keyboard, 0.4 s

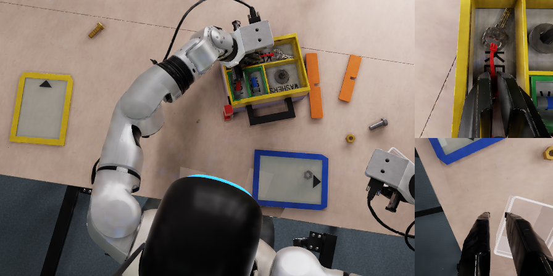R 329 821 62, -24 97 11, 45 1 89, 15. L 104 868 336, 63 76 16, 22 2 -98, 7. Camera 920, 0 98 18, 100 0 0

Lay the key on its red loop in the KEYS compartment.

L> z15
